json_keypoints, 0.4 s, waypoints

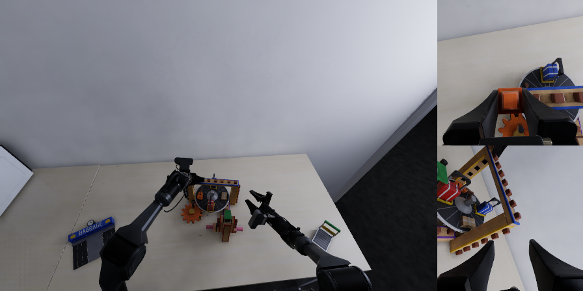R 362 -168 210, 82 55 -18, 40 -33 85, 45. L 463 115 223, 59 -5 -81, -9 -100 0, 31. Camera -40 7 971, 69 -4 -72, -3 -100 2
{"right": {"points": [263.3, -233.0, 231.7, 348.5, -157.0, 182.6, 374.6, -178.1, 237.9]}, "left": {"points": [392.7, 121.2, 319.9, 461.0, 89.4, 223.0, 465.6, 140.0, 223.0]}}

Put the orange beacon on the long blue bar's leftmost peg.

{"right": {"points": [263.0, -232.5, 232.0, 348.4, -156.6, 183.0, 374.4, -177.8, 238.3]}, "left": {"points": [393.7, 120.9, 326.0, 462.2, 81.7, 229.8, 468.3, 147.3, 229.9]}}
